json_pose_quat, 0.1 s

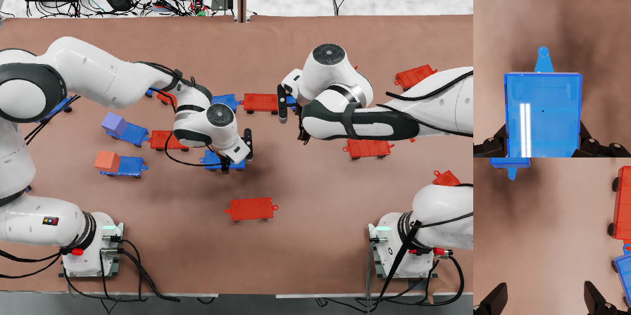R 335 -184 175, -1 1 -100, 100 2 -1, 89. L 260 68 36, -2 -1 -100, -100 -1 2, 72. Camera -93 17 1041, 34 1 -94, 0 -100 -1
{"right": {"position": [0.335, -0.184, 0.175], "rotation": [0.004, -0.700, -0.714, 0.000], "gripper": 0.089}, "left": {"position": [0.260, 0.068, 0.036], "rotation": [0.010, 0.712, -0.702, -0.005], "gripper": 0.072}}

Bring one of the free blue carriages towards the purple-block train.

{"left": {"position": [0.264, 0.067, 0.030], "rotation": [0.004, 0.714, -0.700, 0.001], "gripper": 0.032}}
